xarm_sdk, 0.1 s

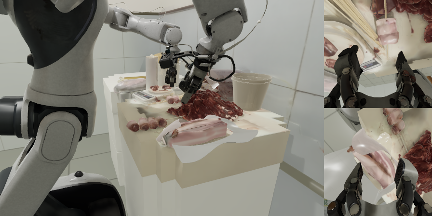R 321 -261 163, -26 39 -88, 49 84 22, 67. L 459 155 97, -6 -5 -100, -28 -96 7, 68. Camera 14 -831 355, 35 87 -34, 93 -37 0
right.set_servo_cartesian([320.5, -260.9, 163.1, 166.0, -24.3, 155.7])
right.set_gripper_position(472)
left.set_servo_cartesian([459.4, 154.9, 97.0, 176.3, 2.7, -16.6])
left.set_gripper_position(480)

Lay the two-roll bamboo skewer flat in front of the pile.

right.set_servo_cartesian([320.3, -261.0, 162.8, 165.9, -24.3, 155.7])
right.set_gripper_position(476)
left.set_servo_cartesian([462.1, 142.9, 97.1, 176.2, 4.3, -13.1])
left.set_gripper_position(489)
